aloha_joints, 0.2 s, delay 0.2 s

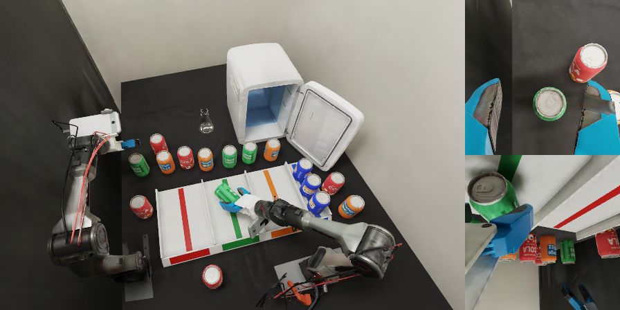R joints 33 77 -36 -4 13 -30, 268 -23 64, 42 49 -77, -69 72 8, 81. L joints 85 83 -78 0 52 138, 430 403 215, 60 14 -79, 19 -98 -3, 74. Camera -131 -11 971, 56 -2 -83, -1 -100 2
[1.489, 1.446, -1.355, 0.002, 0.903, 2.417, 0.82, 0.574, 1.346, -0.623, -0.063, 0.229, -0.530, 0.90]

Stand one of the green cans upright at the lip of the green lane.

[1.489, 1.446, -1.355, 0.002, 0.903, 2.417, 0.81, 0.566, 1.456, -0.623, -0.106, 0.127, -0.484, 0.89]
